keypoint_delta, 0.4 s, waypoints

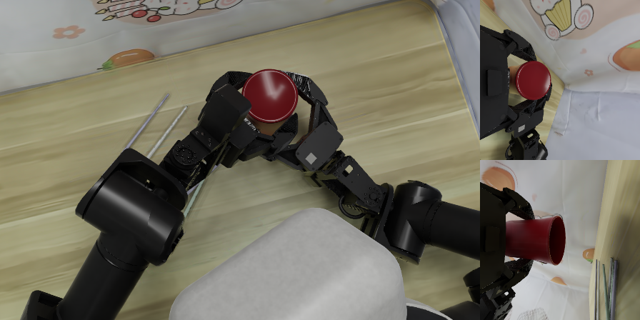R 25 937 311, -72 -21 66, -68 0 -73, 90. L 59 940 303, 60 50 63, 72 0 -69, 89. Camera 1123, 0 98 20, 100 0 0

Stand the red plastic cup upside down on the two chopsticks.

R507499493505502505498500500 L500499501484499516513500485
